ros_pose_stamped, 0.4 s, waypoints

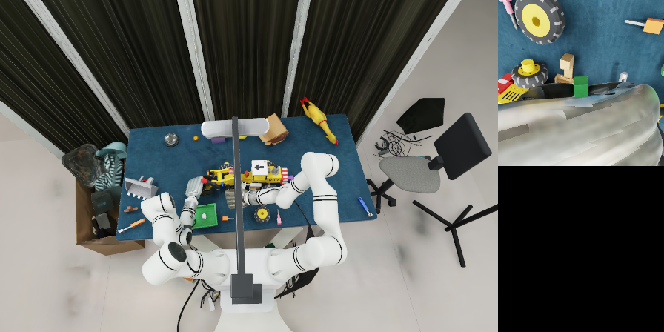R 313 15 121, 28 -23 -93, -3 97 -25, 15, tips -5 93 117, -20 109 146, -18 82 83, -33 77 73, -53 77 67. L 412 150 51, 26 -74 -63, 97 20 16, 8, tips -6 98 128, 14 107 155, 19 77 104, 39 77 99, 54 76 80. Camera -154 7 1356, 45 -3 -89, -6 -100 0
right_pose: {position: {x: 0.3125, y: 0.0155, z: 0.1214}, orientation: {x: -0.033, y: 0.983, z: -0.123, w: 0.136}}
right_gripper: {position: 0.0150}
right_thumb: {thumb_x: -0.0049, thumb_y: 0.0933, thumb_z: 0.1166}
right_index: {index_x: -0.0196, index_y: 0.1087, index_z: 0.1457}
right_middle: {middle_x: -0.0180, middle_y: 0.0822, middle_z: 0.0826}
right_ring: {ring_x: -0.0326, ring_y: 0.0773, ring_z: 0.0731}
right_little: {little_x: -0.0525, little_y: 0.0772, little_z: 0.0674}
left_pose: {position: {x: 0.4116, y: 0.1503, z: 0.0510}, orientation: {x: 0.595, y: 0.677, z: -0.211, w: 0.377}}
left_gripper: {position: 0.0079}
left_thumb: {thumb_x: -0.0061, thumb_y: 0.0984, thumb_z: 0.1283}
left_index: {index_x: 0.0145, index_y: 0.1067, index_z: 0.1553}
left_middle: {middle_x: 0.0195, middle_y: 0.0768, middle_z: 0.1045}
left_ring: {ring_x: 0.0390, ring_y: 0.0770, ring_z: 0.0988}
left_little: {little_x: 0.0542, little_y: 0.0756, little_z: 0.0805}

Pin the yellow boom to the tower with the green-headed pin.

right_pose: {position: {x: 0.3171, y: 0.0224, z: 0.1235}, orientation: {x: -0.038, y: 0.982, z: -0.122, w: 0.136}}
right_gripper: {position: 0.0000}
right_thumb: {thumb_x: -0.0049, thumb_y: 0.0932, thumb_z: 0.1169}
left_pose: {position: {x: 0.4116, y: 0.1502, z: 0.0511}, orientation: {x: 0.595, y: 0.677, z: -0.211, w: 0.378}}
left_gripper: {position: 0.0000}
left_thumb: {thumb_x: -0.0060, thumb_y: 0.0982, thumb_z: 0.1288}
left_index: {index_x: 0.0145, index_y: 0.1061, index_z: 0.1550}
left_ring: {ring_x: 0.0390, ring_y: 0.0769, ring_z: 0.0986}
